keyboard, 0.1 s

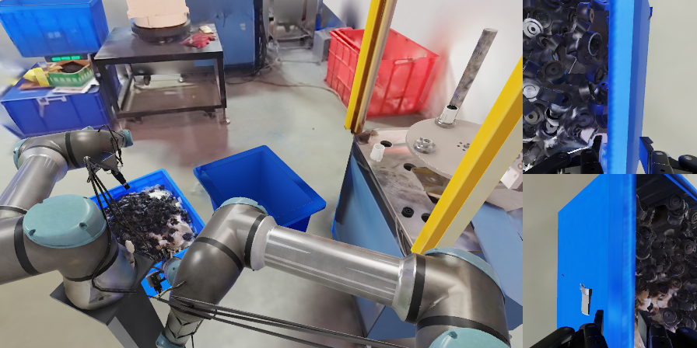R -365 1018 634, -41 71 58, -40 -71 58, 41. L -670 1015 1063, 40 90 -20, -55 41 73, 42. Camera 1236, 0 66 75, 100 0 0

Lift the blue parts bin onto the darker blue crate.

R> f1 w1 x5 L> f1 x8
